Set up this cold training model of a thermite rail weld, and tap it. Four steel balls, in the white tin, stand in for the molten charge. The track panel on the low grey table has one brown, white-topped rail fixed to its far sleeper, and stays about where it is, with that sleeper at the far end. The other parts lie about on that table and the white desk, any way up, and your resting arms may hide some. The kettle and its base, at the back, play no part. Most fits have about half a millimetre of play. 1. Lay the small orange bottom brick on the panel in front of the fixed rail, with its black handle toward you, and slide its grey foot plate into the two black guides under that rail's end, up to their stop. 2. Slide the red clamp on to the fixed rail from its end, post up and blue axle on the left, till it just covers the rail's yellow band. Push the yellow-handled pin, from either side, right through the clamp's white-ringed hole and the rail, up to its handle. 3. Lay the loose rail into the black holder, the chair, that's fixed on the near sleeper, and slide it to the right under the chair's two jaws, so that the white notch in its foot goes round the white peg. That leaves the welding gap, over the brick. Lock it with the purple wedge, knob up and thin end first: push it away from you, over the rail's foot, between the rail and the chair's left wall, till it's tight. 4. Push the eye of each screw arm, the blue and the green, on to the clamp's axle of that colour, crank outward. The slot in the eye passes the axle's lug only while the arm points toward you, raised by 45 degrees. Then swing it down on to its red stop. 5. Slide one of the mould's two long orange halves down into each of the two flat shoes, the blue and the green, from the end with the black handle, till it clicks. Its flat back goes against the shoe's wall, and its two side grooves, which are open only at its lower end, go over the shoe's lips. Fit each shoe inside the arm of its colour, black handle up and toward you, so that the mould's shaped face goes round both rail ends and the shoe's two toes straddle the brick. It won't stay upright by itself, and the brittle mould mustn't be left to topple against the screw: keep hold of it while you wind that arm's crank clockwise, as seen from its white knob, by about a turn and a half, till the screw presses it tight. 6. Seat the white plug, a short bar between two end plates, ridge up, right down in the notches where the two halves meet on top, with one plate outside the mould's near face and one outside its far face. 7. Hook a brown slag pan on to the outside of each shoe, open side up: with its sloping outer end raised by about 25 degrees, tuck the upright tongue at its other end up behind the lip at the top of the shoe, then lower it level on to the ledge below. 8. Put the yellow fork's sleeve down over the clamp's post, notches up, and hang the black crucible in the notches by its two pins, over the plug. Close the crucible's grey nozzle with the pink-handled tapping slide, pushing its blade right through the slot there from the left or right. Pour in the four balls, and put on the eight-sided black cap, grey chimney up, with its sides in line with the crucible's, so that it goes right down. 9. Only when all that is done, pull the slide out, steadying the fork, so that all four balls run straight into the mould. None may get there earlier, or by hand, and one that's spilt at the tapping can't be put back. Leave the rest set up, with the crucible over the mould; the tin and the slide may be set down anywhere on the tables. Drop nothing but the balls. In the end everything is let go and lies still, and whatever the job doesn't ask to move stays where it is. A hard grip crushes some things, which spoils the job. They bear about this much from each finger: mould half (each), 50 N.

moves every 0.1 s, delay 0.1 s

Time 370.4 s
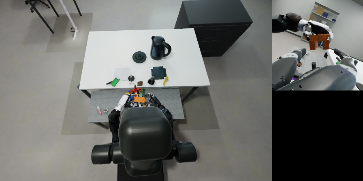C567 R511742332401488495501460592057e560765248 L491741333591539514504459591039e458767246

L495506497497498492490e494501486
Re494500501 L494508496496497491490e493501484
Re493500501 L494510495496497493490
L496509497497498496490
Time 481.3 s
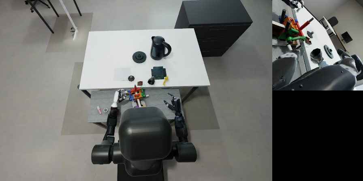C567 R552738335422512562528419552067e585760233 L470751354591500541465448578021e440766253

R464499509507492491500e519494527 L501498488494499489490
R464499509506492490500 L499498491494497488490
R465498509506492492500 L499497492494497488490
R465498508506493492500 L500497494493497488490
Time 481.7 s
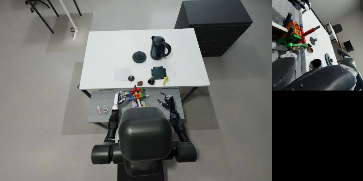C567 R538739337418517555513412547067e589759242 L470749350589489544456458580021e442767247

R463499507506492492500e507495529 L499497495493497488490
R463498506506492493500e509493531 L499496495494497487490
R463500505506492490500 L498497496494497487490
R465500506506493490500 L497498496493497488490
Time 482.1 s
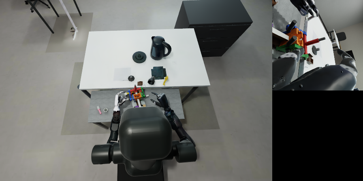C567 R523740337415522547499408540067e589758252 L470747348586478547448472581021e447768243

R465500505505493492500 L497498496493497488490
R463502504505493492500e501492532 L497498496493497488490
R461502503506493492500e502489535 L497499496493497487490
R463502503506492491500 L497499496494497488490
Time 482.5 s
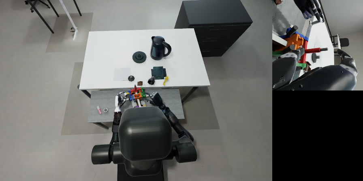C567 R509742338414529542485407533067e587757262 L470746347580469552443488581021e452768239

R466502505507493492500 L497499496494497488490
R464502505507493493500 L496499496493498487490e507500492
R461502503506493493500e491489535 L496500496493498488490e504500492
R463500501506493494500e494486536 L498500495494499489490
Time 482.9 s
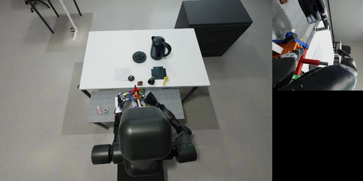C567 R497744338414535537472407523067e584754272 L468745346572460557439504579021e457768237

R469499502507494494500 L499500495495499490490
R477499504506496495500 L499500496495499491490
R481499504505497497500e495489523 L499500497496499492490
R486499501503497498500e499488521 L499501498497499494490e494500497
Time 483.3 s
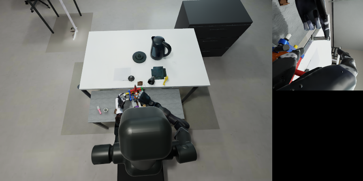C567 R486745338414539534464408514067e581751282 L468745344567455559441515579021e458768235

R489499501503497497500 L498502497497499494490e491501497
R492499502503498498500 L501500496497501495490
R493500503 L499499497497500495490
R493501501502499498500e500491513 L499501497497500495490
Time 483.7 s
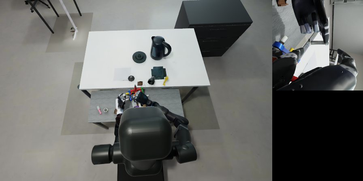C567 R482745338414540533461408509067e580748287 L467745344562451561441523578021e457768234

R491500499502498498500e500489515 L499501497497499494490e494500497
R492499500502498498500 L499501497497499494490e492500498
R496499503502499499500 L502500497498501496490
R499500503
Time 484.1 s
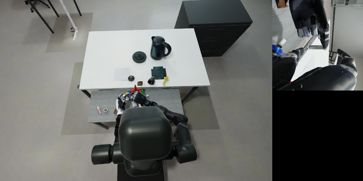C567 R478746337414541532459409506067e579745291 L467745343558449563443530576021e456768233

hold
L500502499
L500502499
hold
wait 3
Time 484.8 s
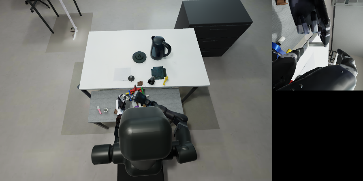C567 R478745338414540533459409505067e578745291 L467745343557448564443531576021e456768233

hold
R494504501501502500500
R490507502
R490506500500502501500
R490503501
R491502502e492497507
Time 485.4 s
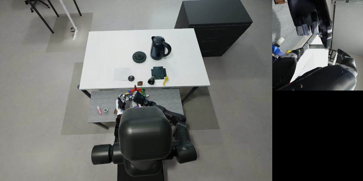C567 R475747339415540534459409505068e575746291 L467745343557449564443531576021e456768233

R491503503e493496508
R493501502
R493499503
R493500504501500500500
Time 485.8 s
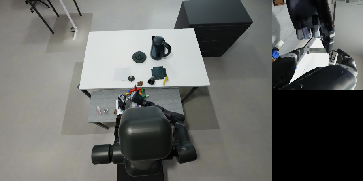C567 R473749339415540534459409505068e573745293 L467745343557449564443531576021e456768233

R494501503
R496499502
R498499500
R499499500500500500460
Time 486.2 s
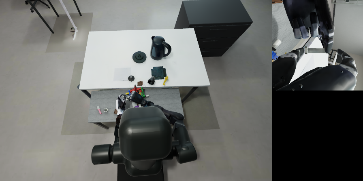C567 R471749340415540535459409505068e571745294 L467745343557449564443531576021e456768233

R499500500500500500460
R499499500500500500460e501496505
R499499500500500500460e502495505
R500499500500500500460
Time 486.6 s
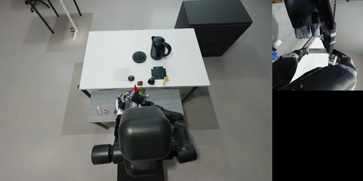C567 R471749340415540535459409505047e571745294 L467744342557448564443531576021e456768233

R500499500500500500460
hold
R501499500
hold
hold
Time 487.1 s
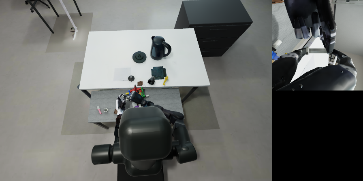C567 R471749340416540535458409505047e572744295 L467744342557448564443531576021e456768233

hold
hold
L500500500500500500537
L500500500500500500537
L500500500500500500524
